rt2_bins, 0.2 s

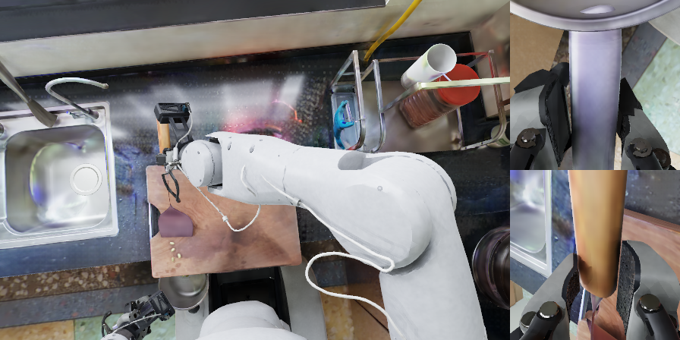R 432 151 138, 23 57 -79, 11 -82 -56, 25. L 43 281 -28, 24 -12 -96, -90 -41 -17, 24. Camera 301 -33 889, 10 -3 -99, -11 -99 2

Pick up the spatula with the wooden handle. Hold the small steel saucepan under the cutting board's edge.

0 110 129 123 129 136 127 255 128 129 128 128 128 128 255
